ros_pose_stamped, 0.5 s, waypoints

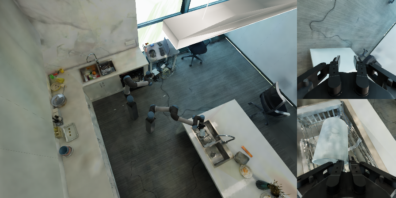R 381 -1060 443, -40 -37 -84, -69 72 1, 10. L 623 81 640, 41 -57 -71, 87 0 50, 35. Camera -727 -806 2987, 35 29 -89, 64 -77 0
right_pose: {position: {x: 0.3811, y: -1.0596, z: 0.4433}, orientation: {x: 0.360, y: -0.890, z: 0.100, w: 0.263}}
right_gripper: {position: 0.0100}
left_pose: {position: {x: 0.6226, y: 0.0814, z: 0.6400}, orientation: {x: 0.707, y: 0.596, z: -0.029, w: 0.378}}
left_gripper: {position: 0.0353}

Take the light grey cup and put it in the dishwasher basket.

right_pose: {position: {x: 0.3835, y: -1.0506, z: 0.4930}, orientation: {x: 0.360, y: -0.889, z: 0.104, w: 0.263}}
right_gripper: {position: 0.0001}
left_pose: {position: {x: 0.6225, y: 0.0814, z: 0.6399}, orientation: {x: 0.707, y: 0.596, z: -0.029, w: 0.379}}
